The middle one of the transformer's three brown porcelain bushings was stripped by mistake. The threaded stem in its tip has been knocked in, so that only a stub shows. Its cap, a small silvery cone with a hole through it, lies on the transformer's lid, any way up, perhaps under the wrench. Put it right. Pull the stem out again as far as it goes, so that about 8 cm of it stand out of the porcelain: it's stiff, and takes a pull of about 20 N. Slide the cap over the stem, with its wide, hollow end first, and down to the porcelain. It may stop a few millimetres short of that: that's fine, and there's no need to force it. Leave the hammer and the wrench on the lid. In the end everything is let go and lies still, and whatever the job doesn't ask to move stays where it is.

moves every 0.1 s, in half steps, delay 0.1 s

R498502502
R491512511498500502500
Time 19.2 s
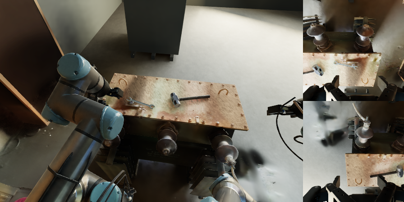C549 R643632351508588546401502513087 L461632377507588547401500513088

R481524523496500506500
R465542540493500510500
R448560555491500513500
R428580570487498515500
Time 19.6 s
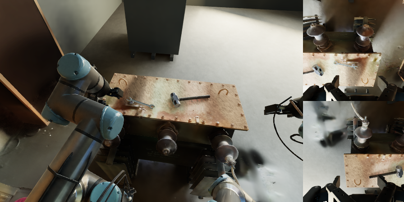C549 R640634353506589545401500513087 L461632377507588547401500513088

R403598582485498517500
R376616588481498517500
R348634591479500515500
R318648585477500513500
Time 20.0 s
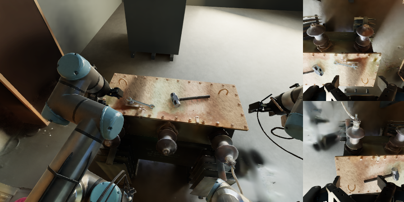C549 R630645362500592540401494513087 L461632377507588547401500513088

R291662575475500510500
R332626552482500507500
R313634536482500505500
R297642517482502501500
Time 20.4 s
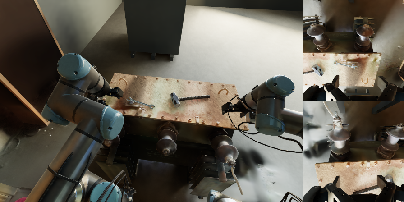C549 R608662372495595531401490514087 L461632377507588547401500513088

R268658499482502499500
R312628492486502499500
R299634471486502497500
R295638451488500495500
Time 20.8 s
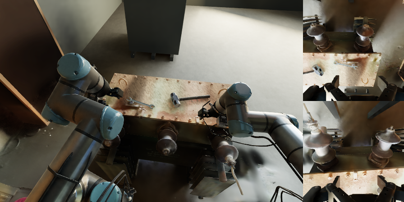C549 R584679373495597524402491515087 L461632377507588547401500513088

R338610456490500495500
R328618435492500494500
R327622419495500492500
R322628401495500492500
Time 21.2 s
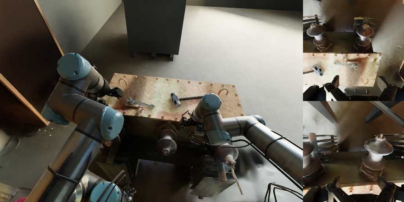C549 R562694368497598520401494516087 L461632377507588547401500513088

R327628387497500490500
R343618384499500492500
R369604390501500492500
R396584405500500494500
